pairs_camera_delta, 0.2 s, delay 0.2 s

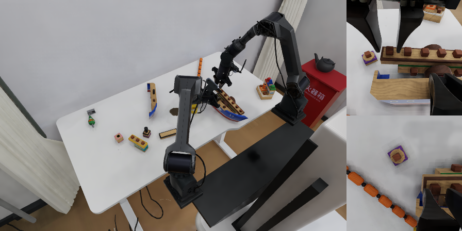R 259 -172 1239, -5 57 82, 54 70 -46, 25. L 241 -94 1187, 72 -3 69, 54 65 -54, 12. Camera 932, 0 -64 -77

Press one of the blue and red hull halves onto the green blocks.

R: position x=+1 y=+6 z=+8 rotation rx=+0.1 ry=+0.2 rz=+0.4 grip=-1 | L: position x=-1 y=-2 z=-1 rotation rx=+0.5 ry=+0.7 rz=-0.8 grip=-12
